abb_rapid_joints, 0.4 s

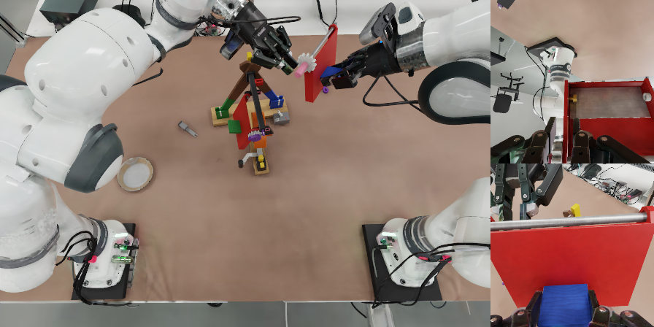R joints 60 -38 -26 -151 8 154 -25, 396 -204 406, 31 59 -75, 83 -55 -10, 51. L joints 103 -35 -127 -83 -89 84 -77, 398 -92 441, -53 -73 -42, 83 -54 -11, 20. Camera -53 19 934, 35 1 -94, 0 -100 -1
T_ROB_R: MoveAbsJ [60.1,-38.0,-25.7,-151.1,8.3,154.4,-25.2], vmax, fine, tool0;
T_ROB_R: g_MoveTo 50.8;
T_ROB_L: MoveAbsJ [102.8,-34.5,-127.0,-82.6,-89.0,83.7,-77.3], vmax, fine, tool0;
T_ROB_L: g_MoveTo 19.7;

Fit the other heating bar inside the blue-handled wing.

T_ROB_R: MoveAbsJ [60.0,-38.0,-25.7,-151.1,8.3,154.4,-25.2], vmax, fine, tool0;
T_ROB_R: g_MoveTo 10.8;
T_ROB_L: MoveAbsJ [104.6,-34.8,-126.8,-80.9,-88.5,81.0,-77.5], vmax, fine, tool0;
T_ROB_L: g_MoveTo 21.5;
